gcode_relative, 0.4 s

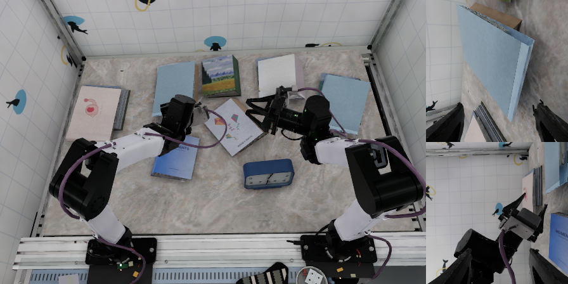R 349 -74 203, 41 91 -2, -2 -1 -100, 48. L 410 152 108, 81 10 -58, -55 -22 -80, 59. Camera -172 -7 943, 49 5 -87, 0 -100 -5

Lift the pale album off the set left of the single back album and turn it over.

T1 G91 G1 X0.0 Y0.0 Z0.0 A0.0 B0.0 C0.0 S48.3
T2 G91 G1 X5.4 Y0.0 Z-22.1 A0.5 B0.9 C-0.4 S60.5
